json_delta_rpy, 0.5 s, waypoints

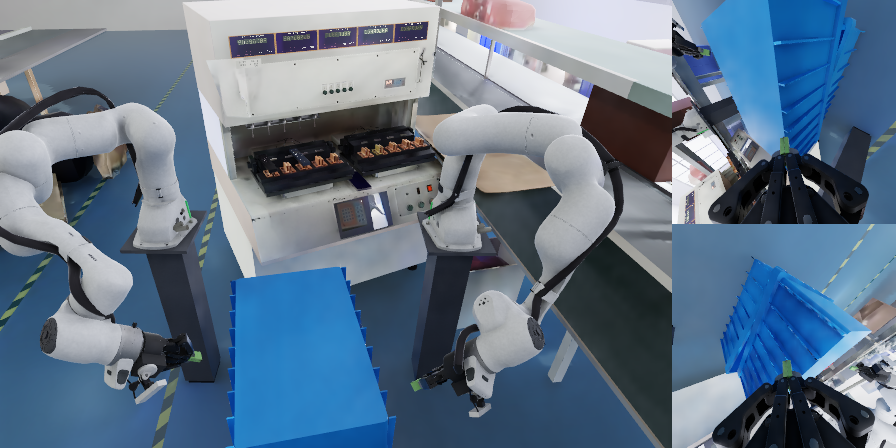R -500 -306 -156, 14 66 -74, -68 61 42, 0. L -482 261 -73, 40 -62 -67, -16 67 -72, 0. Camera -1183 -102 800, 83 1 -55, 1 -100 0

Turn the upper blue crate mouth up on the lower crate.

{"right": {"position": {"x": -12.9, "y": 31.8, "z": -107.5}, "rotation": {"roll": 2.7, "pitch": -20.0, "yaw": 18.8}}, "left": {"position": {"x": 58.8, "y": -10.1, "z": -78.5}, "rotation": {"roll": -13.6, "pitch": -7.2, "yaw": 5.4}}}
